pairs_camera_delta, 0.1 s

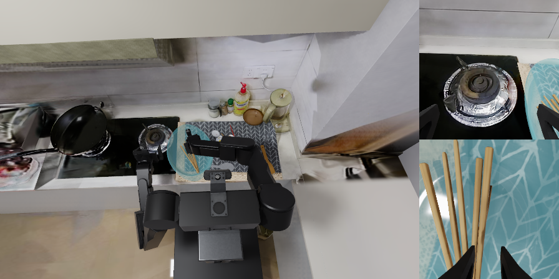R -94 66 1386, -4 36 93, 93 -33 17, 25. L -321 43 1238, -3 -64 77, 100 -7 -2, 99. Camera 1298, -2 -48 -88

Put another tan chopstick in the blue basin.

R: position x=+1 y=-12 z=-23 rotation rx=-0.1 ry=-0.3 rz=-0.8 grip=+1 | L: position x=+0 y=+0 z=+0 grip=-1
